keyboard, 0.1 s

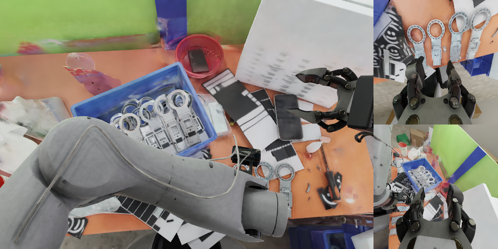R 192 431 194, -90 29 33, 22 -34 91, 56. L 152 753 45, 10 98 19, 98 -7 -18, 52. Camera 851, 0 95 30, 100 0 0

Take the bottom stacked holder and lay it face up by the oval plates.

R> x1 L> r2
